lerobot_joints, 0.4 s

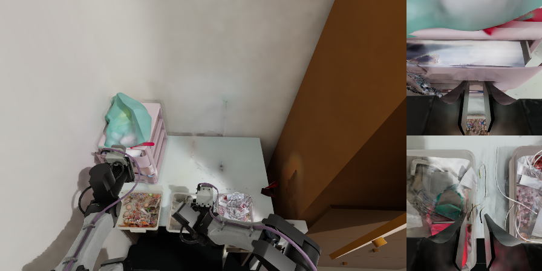R joints 59 87 39 -15 41 51, 232 -26 36, 74 -5 -67, -5 -100 2, 24. L joints 11 61 31 18 11 3, 361 269 189, 98 -1 -22, -1 -100 -1, 19. Camera -92 -40 868, 67 3 -74, 4 -100 -1
{"right_j1.pos": 58.6, "right_j2.pos": 87.2, "right_j3.pos": 39.2, "right_j4.pos": -15.2, "right_j5.pos": 41.4, "right_j6.pos": 50.6, "right_grip.pos": 27, "left_j1.pos": 10.9, "left_j2.pos": 61.3, "left_j3.pos": 30.7, "left_j4.pos": 17.7, "left_j5.pos": 11.0, "left_j6.pos": 2.9, "left_grip.pos": 22}

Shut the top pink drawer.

{"right_j1.pos": 58.5, "right_j2.pos": 87.1, "right_j3.pos": 39.1, "right_j4.pos": -15.2, "right_j5.pos": 40.5, "right_j6.pos": 50.3, "right_grip.pos": 0, "left_j1.pos": 10.2, "left_j2.pos": 64.8, "left_j3.pos": 32.5, "left_j4.pos": 18.5, "left_j5.pos": 10.4, "left_j6.pos": 2.6, "left_grip.pos": 23}
